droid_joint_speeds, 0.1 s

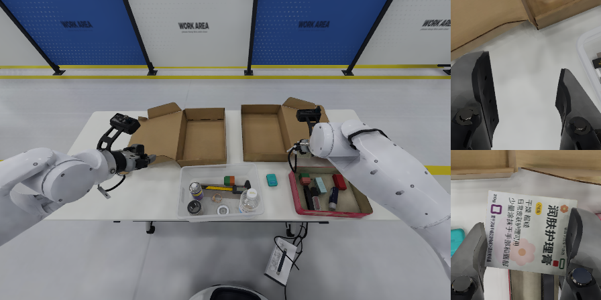R joints -29 -54 33 -82 -41 39 70, 587 -254 165, 52 -10 -85, -5 -100 9, 49. L joints 14 -19 -7 -107 7 14 -34, 520 281 221, 66 -25 -71, -36 -93 0, 40. Camera 214 24 682, 58 2 -82, 1 -100 -1

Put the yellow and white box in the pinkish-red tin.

[-0.27, 0.48, 0.15, -0.40, 0.14, -0.05, -0.09, 0.62, 0.00, 0.00, 0.00, 0.00, 0.00, 0.00, 0.00, 0.66]
